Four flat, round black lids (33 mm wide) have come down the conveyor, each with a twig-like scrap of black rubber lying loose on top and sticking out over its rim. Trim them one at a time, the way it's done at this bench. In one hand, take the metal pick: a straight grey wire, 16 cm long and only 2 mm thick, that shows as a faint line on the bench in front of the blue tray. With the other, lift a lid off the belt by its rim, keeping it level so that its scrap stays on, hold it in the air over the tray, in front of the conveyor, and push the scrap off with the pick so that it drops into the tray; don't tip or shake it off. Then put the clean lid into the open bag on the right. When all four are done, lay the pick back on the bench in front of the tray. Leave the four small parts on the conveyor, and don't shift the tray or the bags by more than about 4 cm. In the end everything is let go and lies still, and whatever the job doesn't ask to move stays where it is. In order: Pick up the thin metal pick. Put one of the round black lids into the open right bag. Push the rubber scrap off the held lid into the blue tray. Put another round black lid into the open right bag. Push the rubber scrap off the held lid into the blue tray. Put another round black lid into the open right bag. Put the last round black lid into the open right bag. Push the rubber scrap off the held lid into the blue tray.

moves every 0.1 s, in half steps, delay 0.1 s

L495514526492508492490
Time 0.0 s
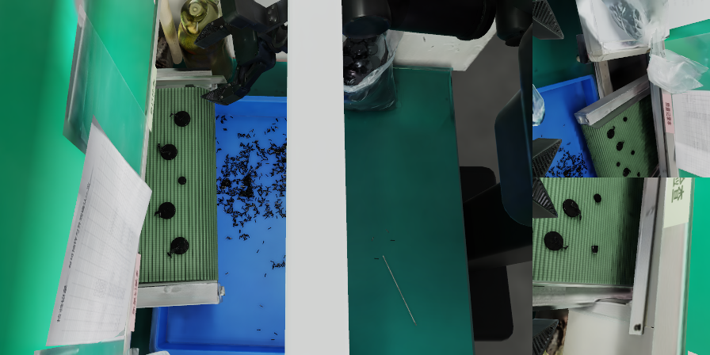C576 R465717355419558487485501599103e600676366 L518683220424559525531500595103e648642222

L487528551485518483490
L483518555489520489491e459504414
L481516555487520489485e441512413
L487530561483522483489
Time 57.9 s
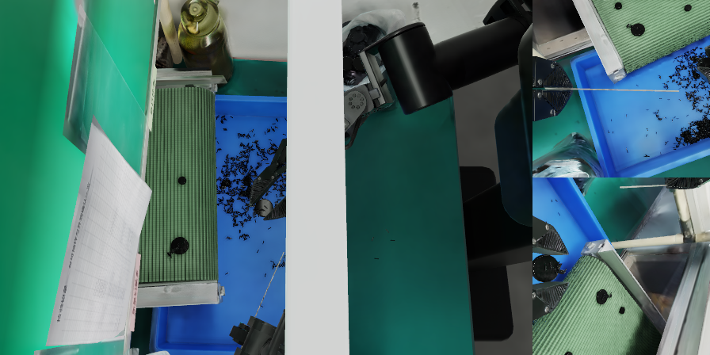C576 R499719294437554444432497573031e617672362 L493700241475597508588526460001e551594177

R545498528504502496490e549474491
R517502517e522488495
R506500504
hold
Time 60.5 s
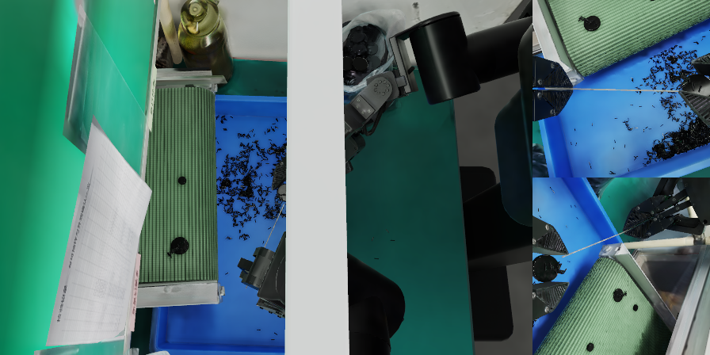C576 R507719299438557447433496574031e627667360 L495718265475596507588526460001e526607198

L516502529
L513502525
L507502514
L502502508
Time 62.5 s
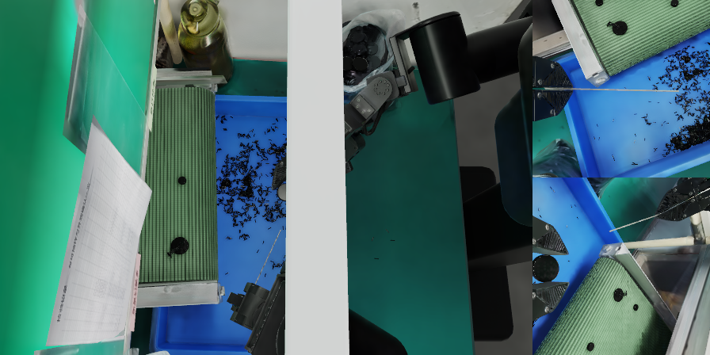C576 R507719299438557447433496574031e627667360 L492707249476597507588525458001e538596185

L505456452
L493480486
L498494502
hold
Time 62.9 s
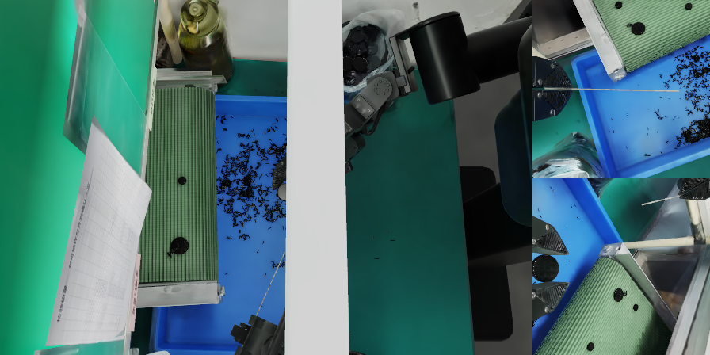C576 R507719299438557447433496574031e627667360 L493700241475597507588526460001e550593177

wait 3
R501500510498504498490e504498500
R506500536494516498490e524484501
R514504579492534496490e550466503
R530510618492548492490e572446504
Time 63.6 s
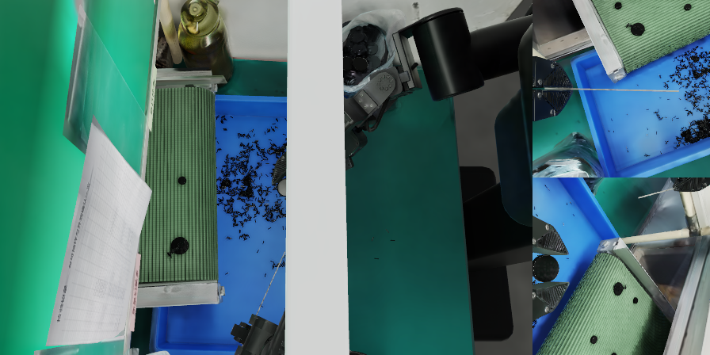C576 R507718303434556450439500580031e630665360 L494700241475597507588526459001e550593177

R546510653493558490490e584428503
R564508682497564488490e590410503
R583506703503568484490e586398505
R597498704507566484490e578392506
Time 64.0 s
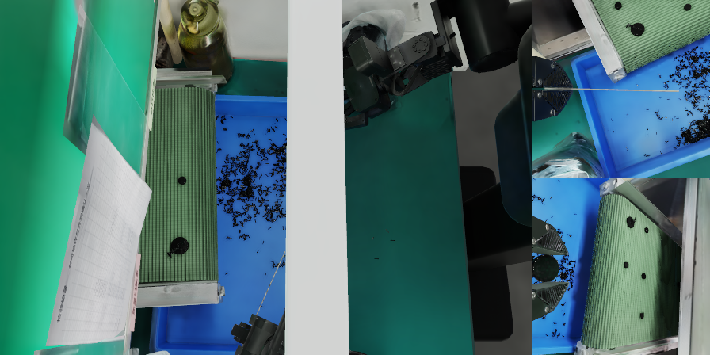C576 R515717335421558478479508597031e646650361 L494700241475597507588526459001e550593177

R604490690509560484490e564392505
R601486664511552485490e550402505
R583484625511538487490e534422504
R554490573509522490490e518450501
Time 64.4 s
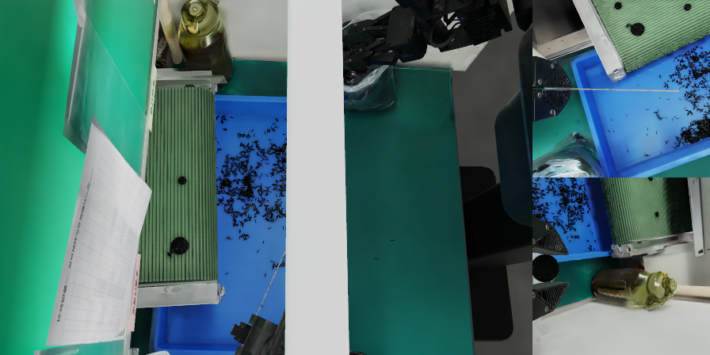C576 R534715370426565514521503598031e657632362 L494700241475597507588526459001e550593177

R524496531504508496490e508480500
R508498508
R502500506
R502500504
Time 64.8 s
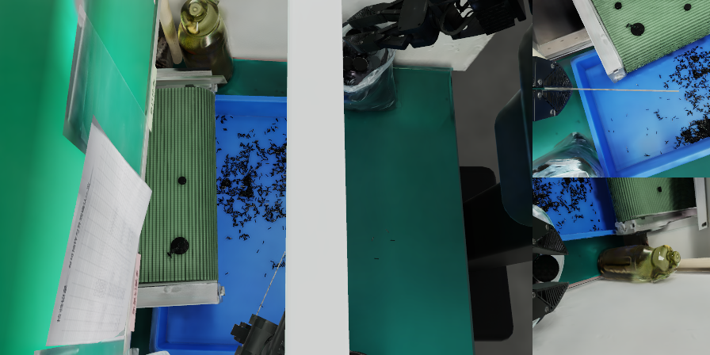C576 R539713376428567520527501596031e659627362 L494700241475597507588526459001e550593177

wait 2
R500530502
R500560502
R500546498e486524543
R498538496e485520555
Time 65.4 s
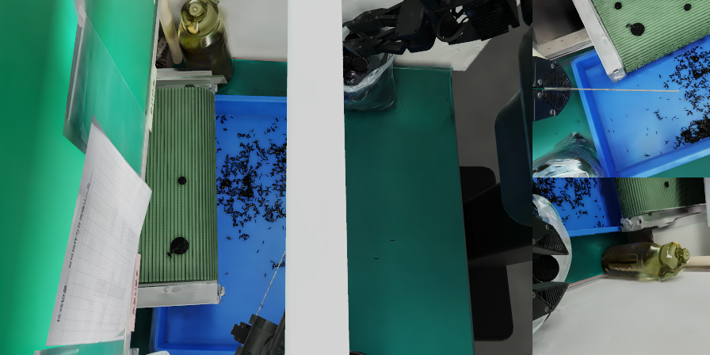C576 R539720377429567521528500596031e658630362 L494700241475597507588526459001e550593177

R496550494
R500548494
R498528496e484514541
R496510498500500500516e488506543
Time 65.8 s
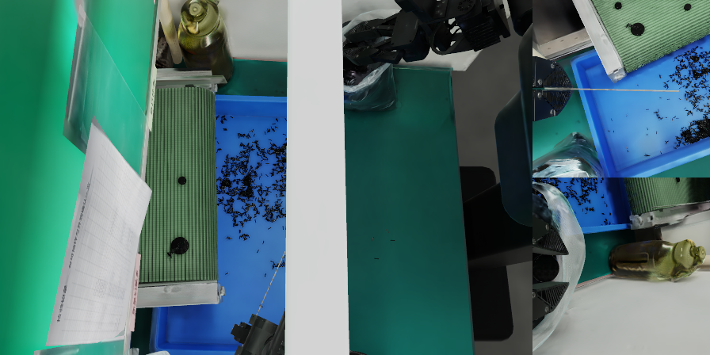C576 R539728377429567521528500596031e655634369 L494700241475597507588526459001e550593177

R498506494500496498516
R498502494500498500512
R498500496500500500505
hold
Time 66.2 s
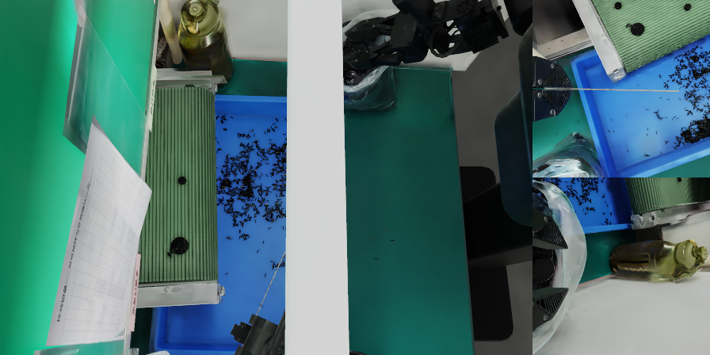C576 R539729377429567520527500596045e654634373 L494700241475597507588526459001e550593177

hold
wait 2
R500470500
R500440500
R500414504e509438547
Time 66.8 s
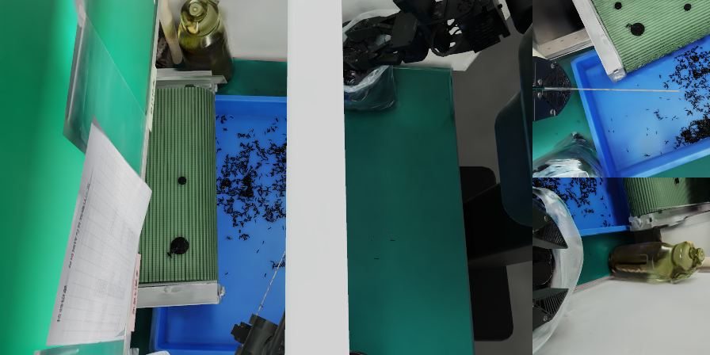C576 R538725376429567520528500596046e655632375 L494700241475597507588526459001e550593177

R504404504e509426557
R502438498
R504482500
R504502502
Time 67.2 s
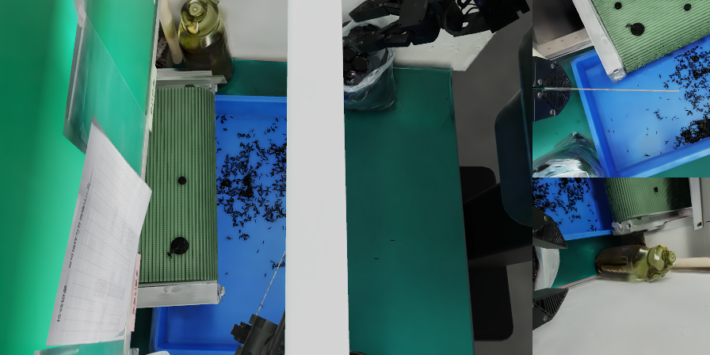C576 R538711376428567520528500596046e656623381 L494700241475597507588526459001e550593177

R502500502
R502500502
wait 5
R494504494500498502500e498506498
R478512471498490502500e495530490
R455522437496482504500e485564477
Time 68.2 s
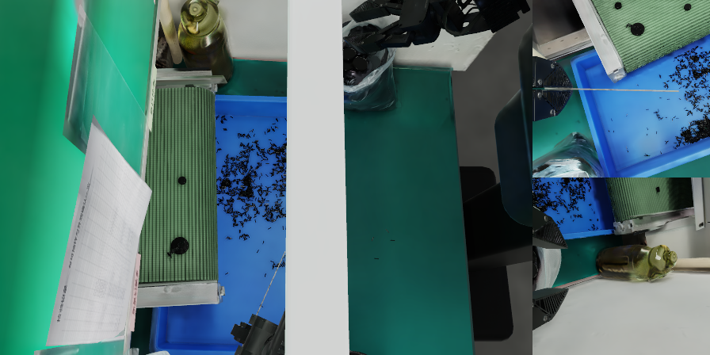C576 R538712375428567519525500597046e656625380 L494700241475597507588526459001e550593177

R431526410496478506500e474592465
R410526387496474506500e456614456
R393518368496470508500e439626449
R380504357495466510500e421626446
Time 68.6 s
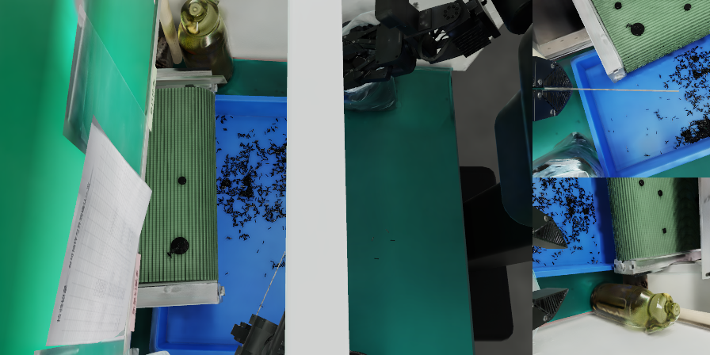C576 R525718356425566505507501600046e649642374 L494700241475597507588526459001e550593177

R378490355495466510500e405618447
R379472363497468510500e395604448
R391460374499472510500e395586450
R406454393499476510500e404566459
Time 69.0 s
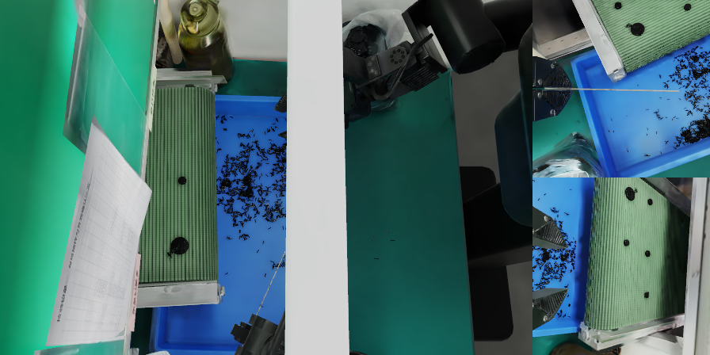C576 R503718330424564486483501599046e632663364 L494700241475597507588526459001e550593177

R428458416500482508500e422544468
R455470449500490506500e449526479
R479484475500494504500e478510491
R494496492
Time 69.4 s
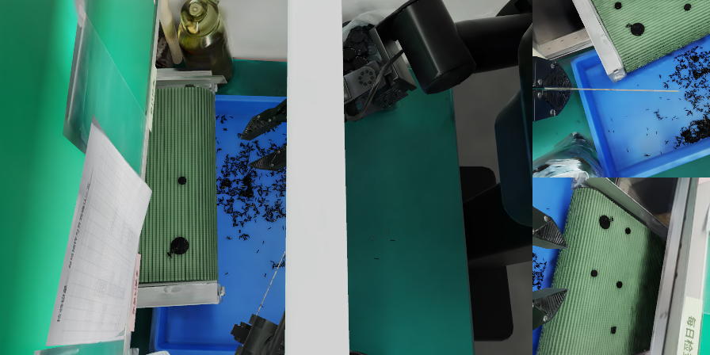C576 R492711316423560478473500596046e619671358 L494700241475597507588526459001e550593177

R498500496
R498500496
R498498496
R500498496
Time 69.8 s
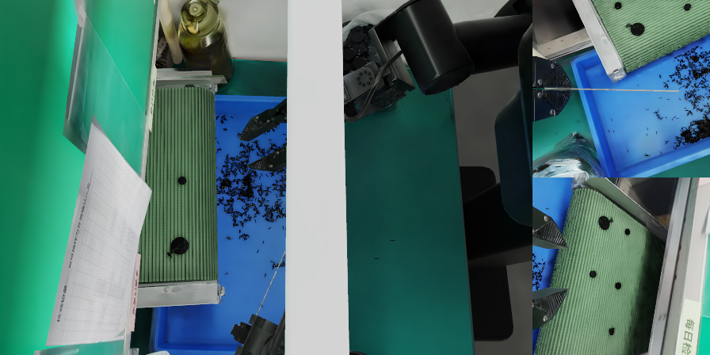C576 R491711316423560478472500596046e618672358 L494700241475597507588526459001e550593177

hold
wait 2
R494502494e494502496
R481512473498494500500e476510495
R465526448496488502500e454518496
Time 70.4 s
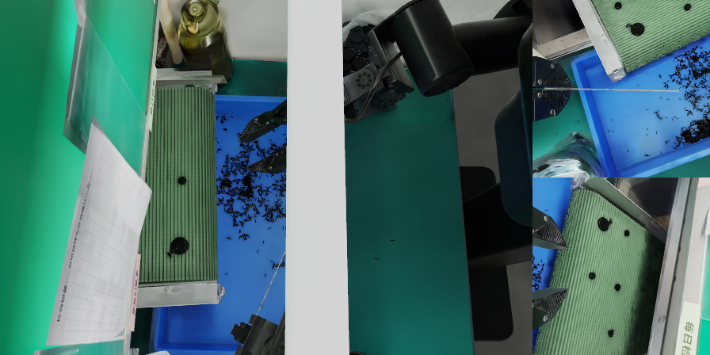C576 R491712314424560477471500596046e617672358 L494700241475597507588526459001e550593177

R448534427496484502500e432522494
R439542415496480502500e414524491
R427538408496478504500e402522491
R425540412500478502500e394516490
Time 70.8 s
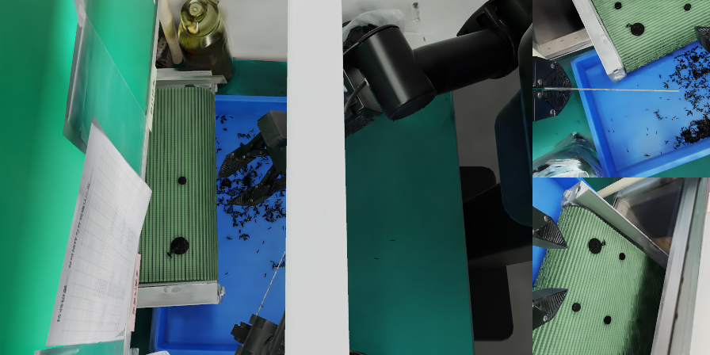C576 R481720299427559466460503591046e603676356 L494700241475597507588526459001e550593177

R422536418500478504500e390508490
R424530430502480504500e394502492
R431528446504482502500e402494493
R438516459504486502500e418490492
